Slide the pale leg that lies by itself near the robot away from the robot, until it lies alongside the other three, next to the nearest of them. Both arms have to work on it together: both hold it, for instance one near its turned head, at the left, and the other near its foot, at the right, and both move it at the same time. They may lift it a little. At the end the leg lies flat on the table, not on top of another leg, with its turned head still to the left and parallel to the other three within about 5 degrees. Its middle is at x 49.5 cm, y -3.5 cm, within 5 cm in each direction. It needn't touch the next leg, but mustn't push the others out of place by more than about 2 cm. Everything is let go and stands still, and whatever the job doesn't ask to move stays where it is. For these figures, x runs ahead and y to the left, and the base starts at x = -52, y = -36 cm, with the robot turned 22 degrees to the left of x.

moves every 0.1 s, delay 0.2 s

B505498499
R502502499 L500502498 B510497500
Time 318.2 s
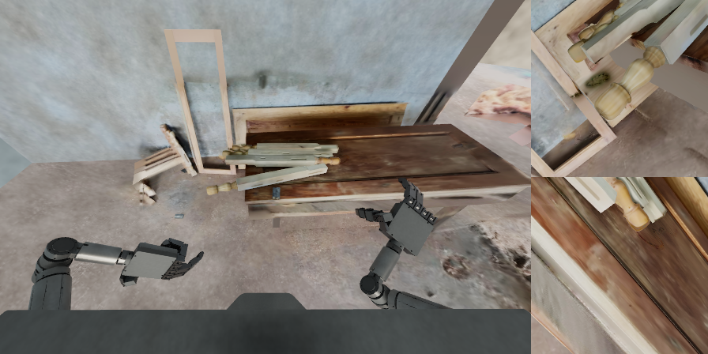C547 R610651349488572568401497486162e611622246 L397678325473534590596507526168e384626243 E500547

R502502499 L500502498 B514496501
R502502500 B518494501
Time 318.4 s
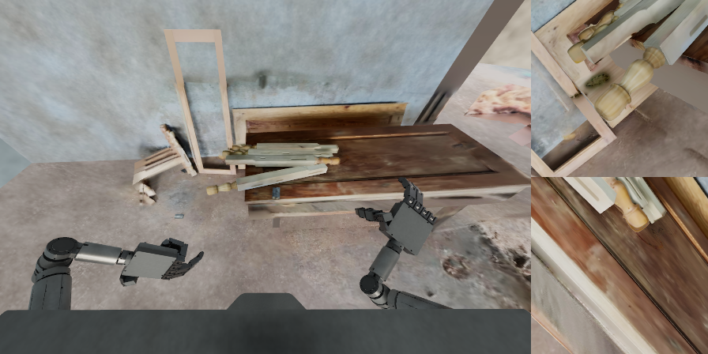C547 R610650349488572568401497486162e611622246 L397678325473534590596507526168e384626243 E500547

R502502500 B519494502
B519493502
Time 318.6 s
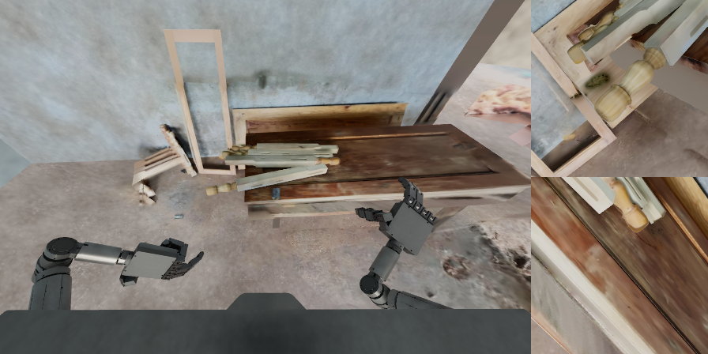C547 R610650349488572568401497486162e611622246 L397678325473534590596507526168e384626243 E500547

B519493502
B519493502
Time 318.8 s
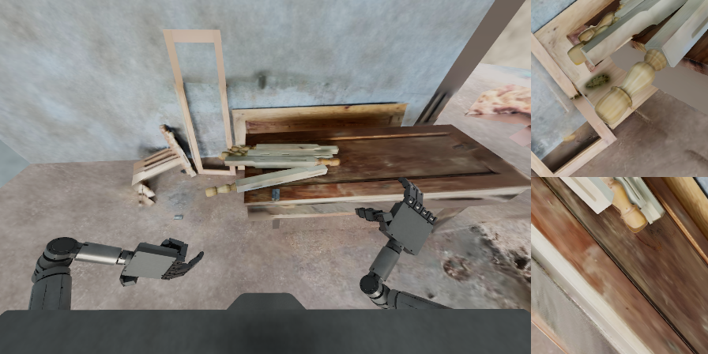C547 R610650349488572568401497486162e611622246 L397678325473534590596507526168e384626243 E500547

B520494502
B520494502
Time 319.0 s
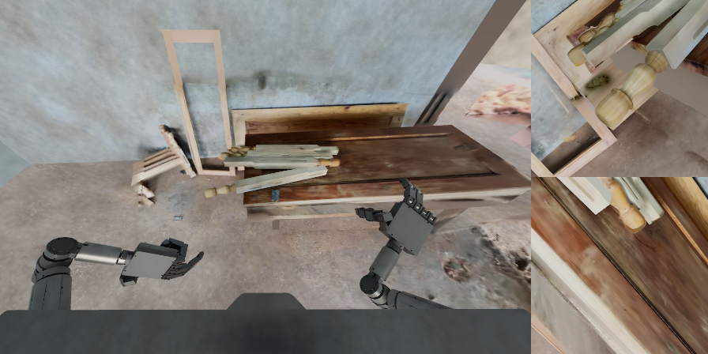C547 R610650349488572568401497486162e611622246 L397678325473534590596507526168e384626243 E500547

B520494502
B520494502
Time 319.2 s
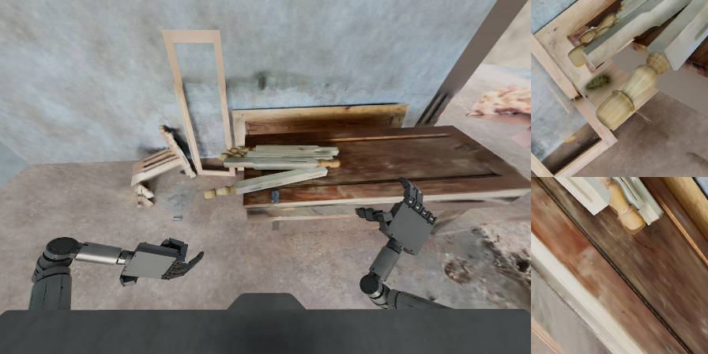C547 R610651349488572568401497486162e611622246 L397678325473534590596507526168e384626243 E500547

B519493502
B519493502
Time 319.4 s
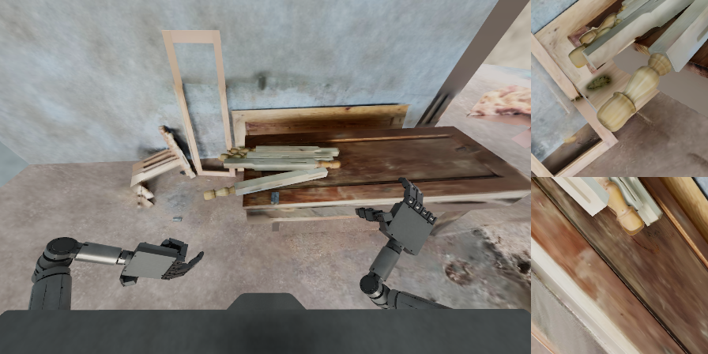C547 R610651349488572568401497486162e611622246 L397678325473534590596507526168e384626243 E500547

B519493502
B519494502
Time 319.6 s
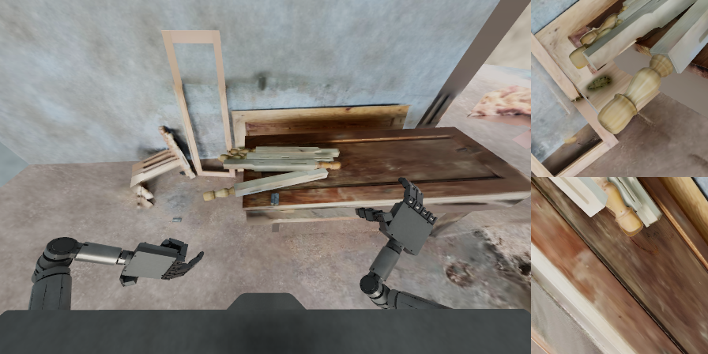C547 R610651349488572568401497486162e611622246 L397678325473534590596507526168e384626243 E500547

B519494503
B520494503
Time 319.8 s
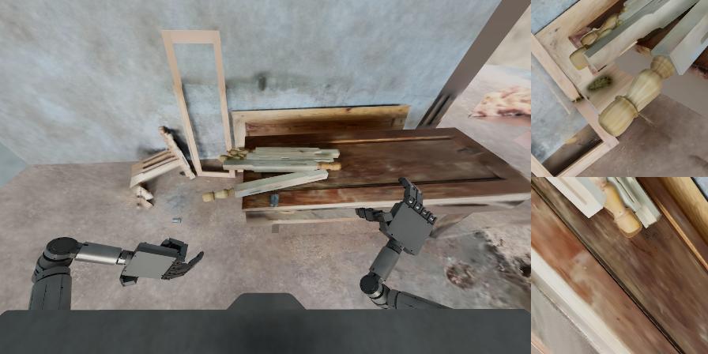C547 R610651349488572568401497486162e611622246 L397678325473534590596507526168e384626243 E500547

B520494502
B520493502
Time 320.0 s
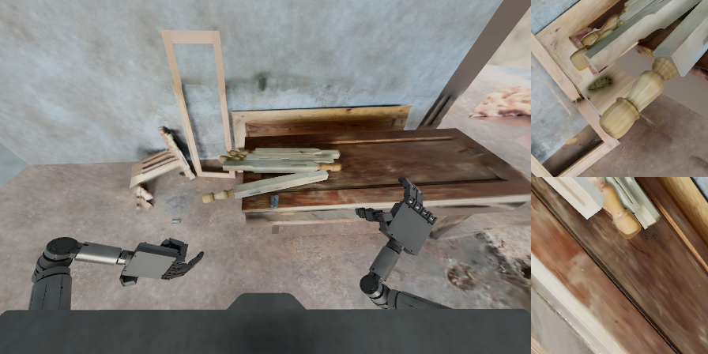C547 R610651349488572568401497486162e611622246 L397678325473534590596507526168e384626243 E500547

B520493502
B519493502
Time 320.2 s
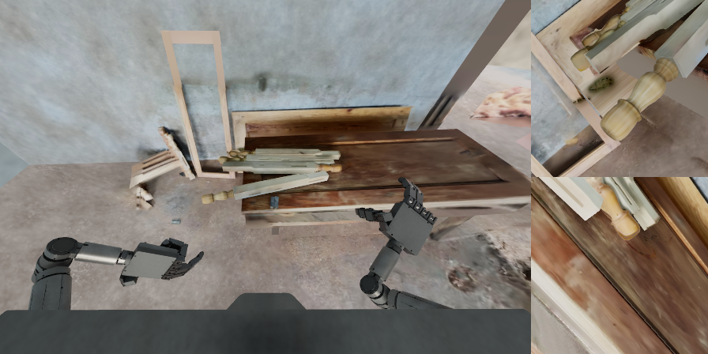C547 R610651349488572568401497486162e611622246 L397678325473534590596507526168e384626243 E500547

B519494503
B519494503
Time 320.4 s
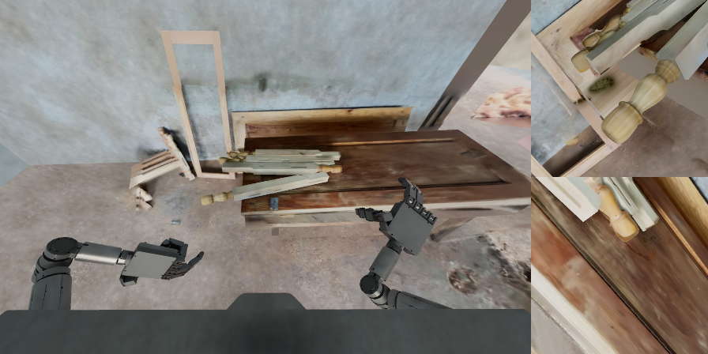C547 R610651349488572568401497486162e611622246 L397678325473534590596507526168e384626243 E500547

B519494503
B520494502
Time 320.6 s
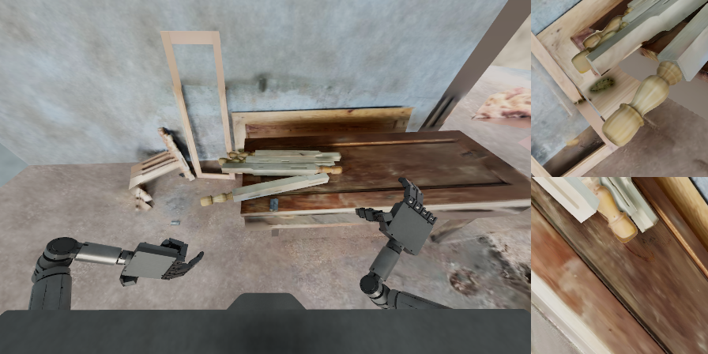C547 R610651349488572568401497486162e611622246 L397678325473534590596507526168e384626243 E500547

B520493502
B520493502
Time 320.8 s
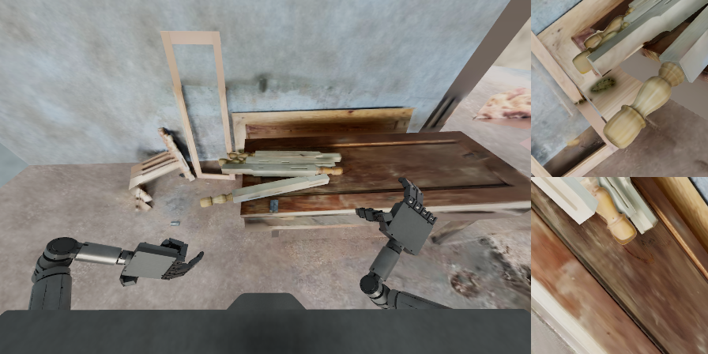C547 R610651349488572568401497486162e611622246 L397678325473534590596507526168e384626243 E500547

B520493502
B519493502
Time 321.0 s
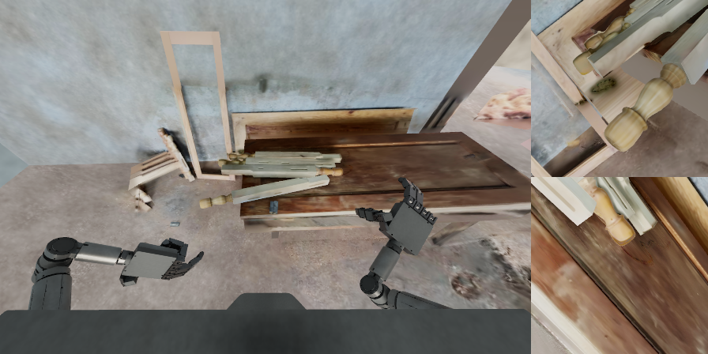C547 R610651349488572568401497486162e611622246 L397678325473534590596507526168e384626243 E500547

B519494502
B519494502
